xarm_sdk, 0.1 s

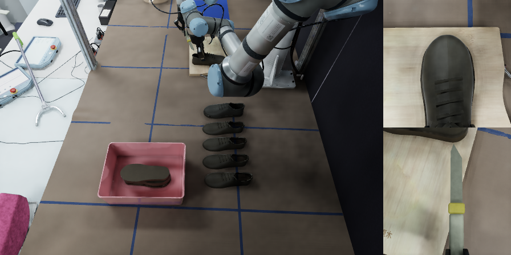R 466 -235 72, -8 19 -98, 95 30 -2, 17. L 362 -41 62, -26 -1 -96, -4 100 0, 48. Camera 382 1123 1031, 2 -57 -82, -100 -3 -1
right.set_servo_cartesian([465.6, -235.5, 71.5, -178.8, -11.8, 107.4])
right.set_gripper_position(168)
left.set_servo_cartesian([361.9, -40.9, 61.7, -179.8, -15.2, -178.0])
left.set_gripper_position(461)

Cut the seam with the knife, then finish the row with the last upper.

right.set_servo_cartesian([413.0, -235.4, 55.7, -179.6, -10.7, 91.1])
right.set_gripper_position(3)
left.set_servo_cartesian([361.3, -40.3, 60.8, -179.9, -15.3, -178.0])
left.set_gripper_position(69)
